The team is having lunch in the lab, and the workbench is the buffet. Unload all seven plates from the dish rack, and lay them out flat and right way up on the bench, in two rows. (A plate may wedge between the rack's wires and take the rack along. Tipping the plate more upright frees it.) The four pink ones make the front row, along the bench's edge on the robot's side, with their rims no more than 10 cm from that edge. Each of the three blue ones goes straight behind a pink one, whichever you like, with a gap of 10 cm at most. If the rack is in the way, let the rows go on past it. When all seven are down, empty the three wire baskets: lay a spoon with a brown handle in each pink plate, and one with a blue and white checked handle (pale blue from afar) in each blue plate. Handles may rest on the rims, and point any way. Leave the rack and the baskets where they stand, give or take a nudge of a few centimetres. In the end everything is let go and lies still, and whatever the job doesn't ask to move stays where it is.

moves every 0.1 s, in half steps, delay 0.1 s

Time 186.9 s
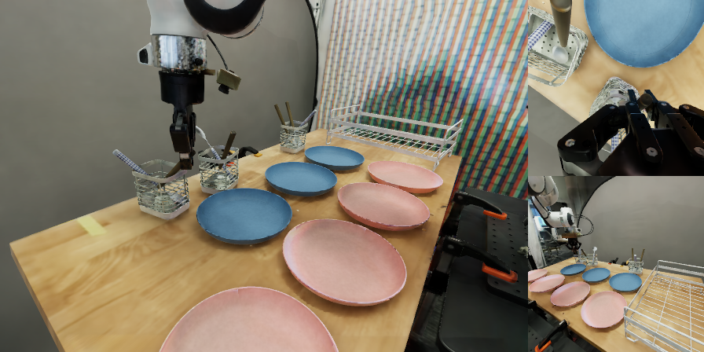C525 R462552366497600499512500401014e578449359

R501500508502500502487
R510488513500500502487
R519476517
R526464522
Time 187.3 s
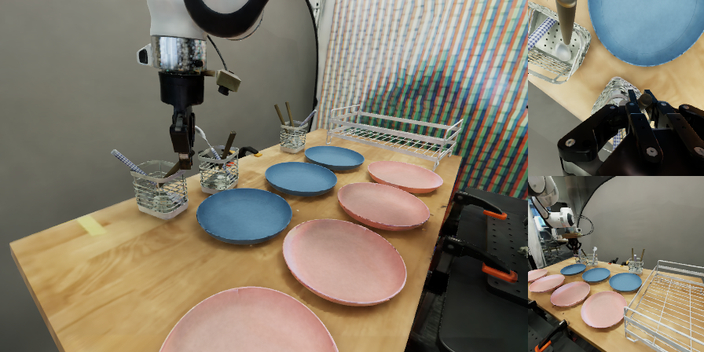C525 R462553368496600500513501401013e578449360

R532446521
R535434517
R538414512
R544400509
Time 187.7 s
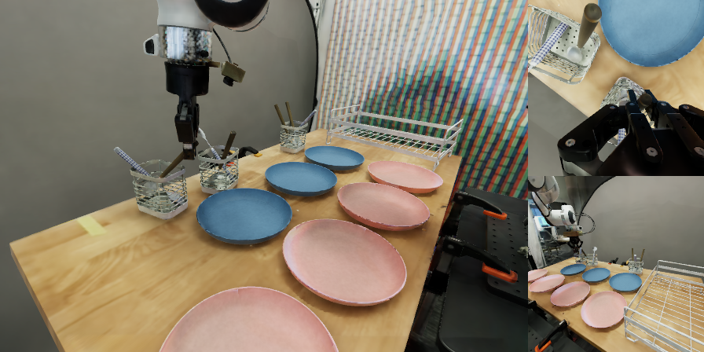C525 R463546372494600501512502401013e581445361

R550390508
R556384507497500494490
R555388503495500495490
R555396501495500495490
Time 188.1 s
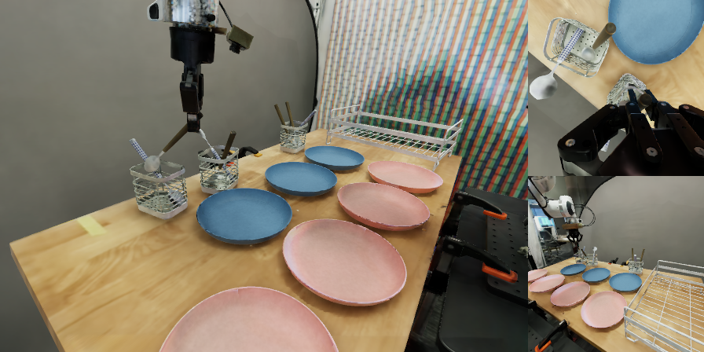C525 R466531375493600502512503401013e586438361

R546428495495498495490
R539458490493498495490
R532482487493498495490
R528494485493500495490
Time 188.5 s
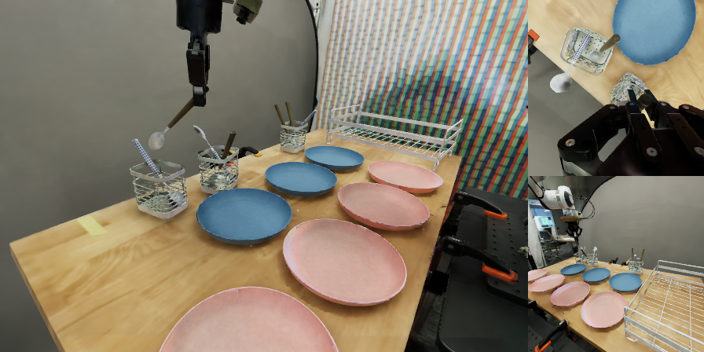C525 R468523376493600503513504401013e590433360

R526494486493500495490
R522490488493500495490
R519488491495500497490
R513488496
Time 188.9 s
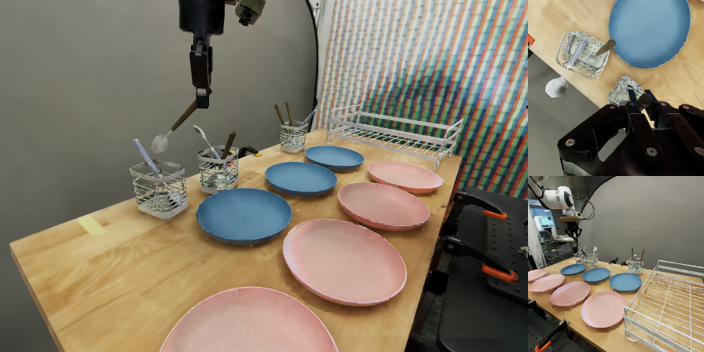C525 R471524375495600501513501401013e590432360

R510492496
R504498497
hold
hold
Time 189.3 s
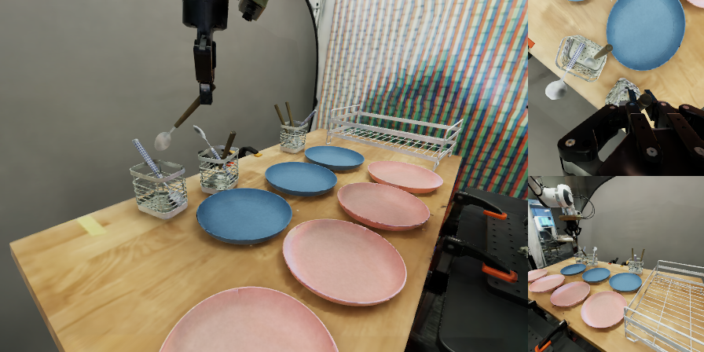C525 R472522374496600500513501401013e591431360

R498502500
R496502503
R496502503
R496500503
R496500501
R496500501
R496500501
R508488485495490507490
R521476468490482512490
R544490432485468523490
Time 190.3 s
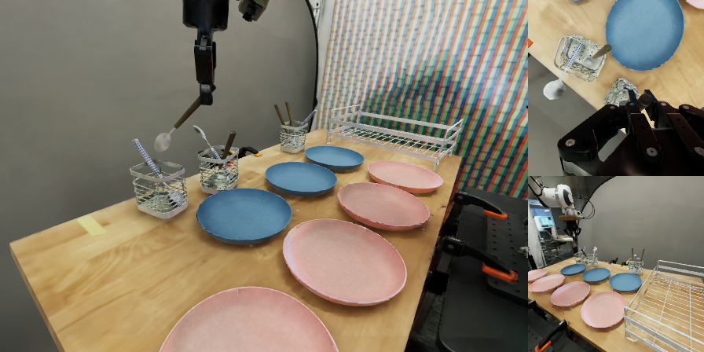C525 R472522372494600497516498401013e594429360

R565506404482458529490
R585540379481452533490
R598566366481448533490
R601584364483446535490
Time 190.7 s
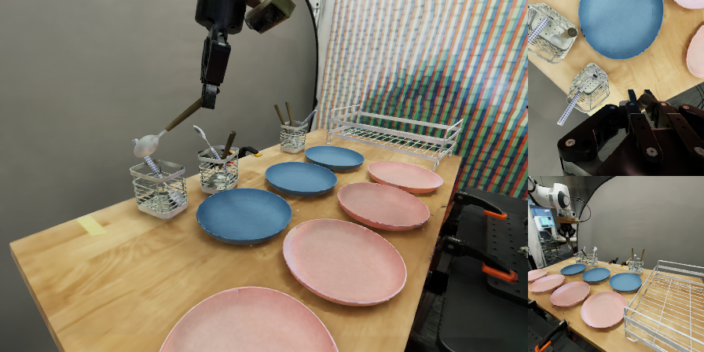C525 R478524355480596481540490409013e602423362

R600592366484446537490
R592594369482446539490
R582594371480444540490
R570596369477444542490
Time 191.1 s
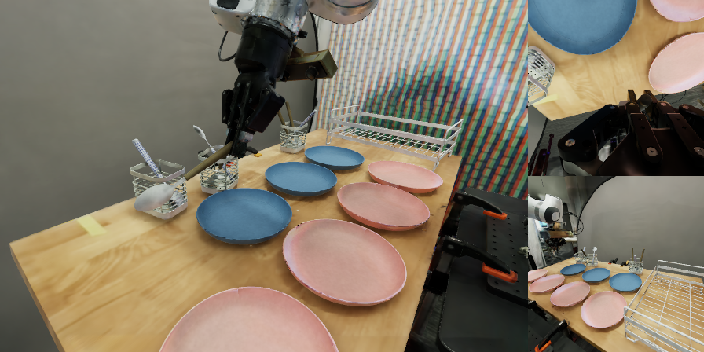C525 R492539335472589465566491425013e608422368

R557598365471444543490e484608624
R545598369470450539490e469630621
R536596374472456537490
R521588395478472528490
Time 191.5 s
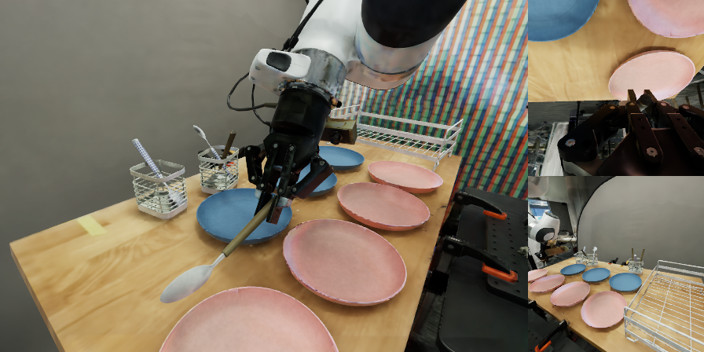C525 R504555316470579447584495446013e606434380

R512586415487482520490
R502576439492490513490
R495566454498494511490
R487552472501496508490
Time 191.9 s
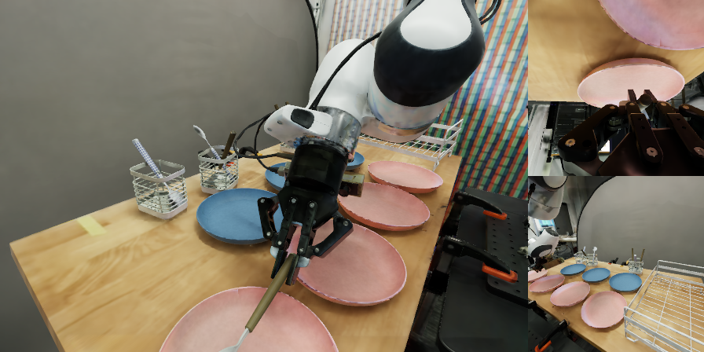C525 R508568306470573439588497453013e601448388

R480542487503498508490
R477528494503498508490
R475518496503498508490
R477510496503498508490
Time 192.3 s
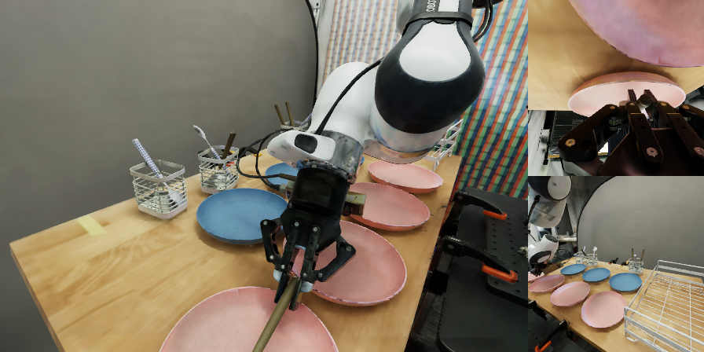C525 R509573305470573439588497453013e598452388

R477508496503498506490
R479506495503498506490
R479506495503498506490
R481506495503498506517
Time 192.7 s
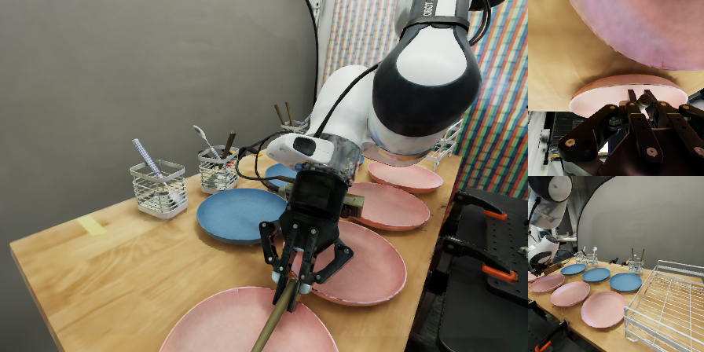C525 R508574305469573439588497453013e597453388

R481508495503498506517
R481506495503498506517
R481506495503498506508
R481504495503498506500
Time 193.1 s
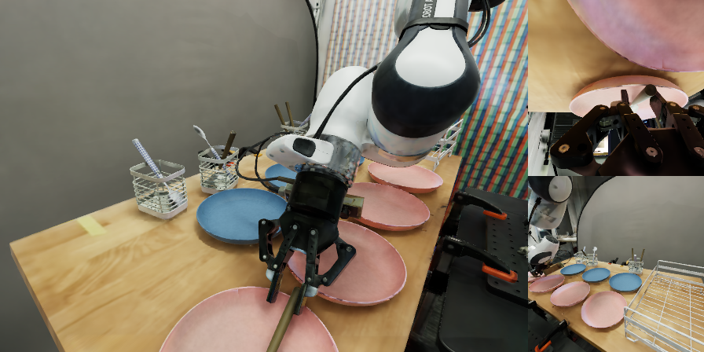C525 R508574305469573439588497453030e597453388

R481504495503498506500
R483504495
R489504496
R493502497
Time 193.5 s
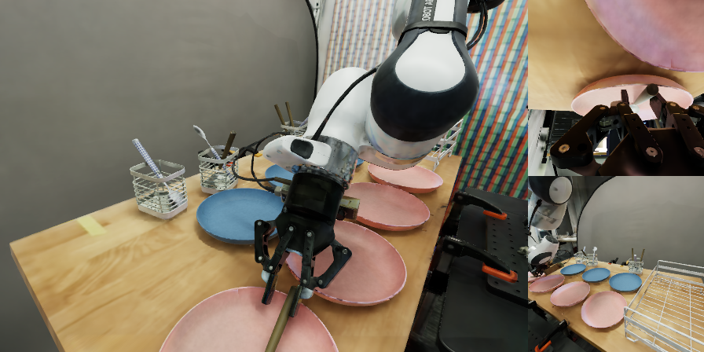C525 R506574304468573440589500454030e596454388

hold
hold
hold
hold
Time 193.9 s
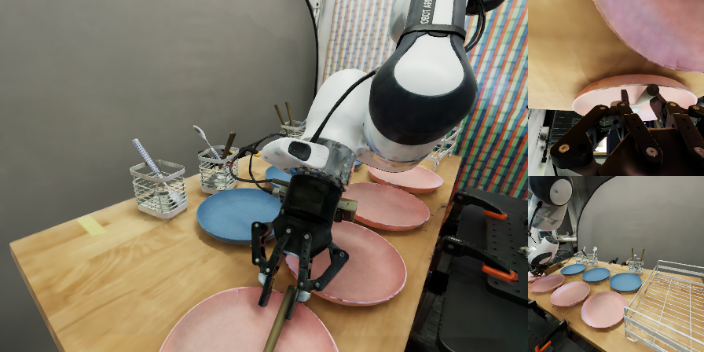C525 R506575304468573440589500454030e596455387

hold
hold
hold
hold
